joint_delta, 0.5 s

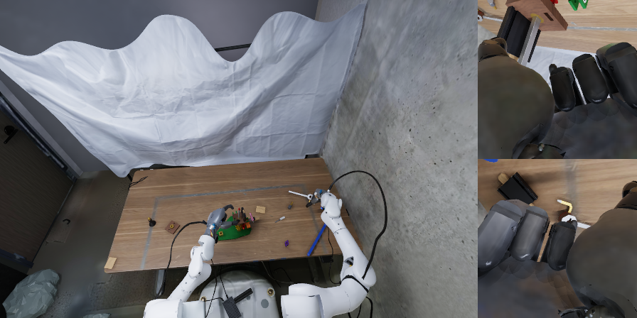R joints -38 -67 -19 -91 -14 -31 41, 579 -484 111, -18 17 -97, -70 67 25, 72, tips -80 -125 220, -80 -211 221, -31 -144 124, -10 -148 121, 4 -150 111. L joints 59 25 37 -139 48 46 -19, 476 -11 214, 27 -66 -70, 93 38 1, 68, tips -61 123 229, -60 204 230, -23 143 133, -4 147 129, 11 154 118. Camera -90 -40 1311, 67 -1 -75, -6 -100 -3

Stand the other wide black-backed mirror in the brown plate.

R594554406599398459493502t500500500i500500500m500500500r500500500l500500500 L500500500500500500500502t500500500i500500500m500500500l500500500
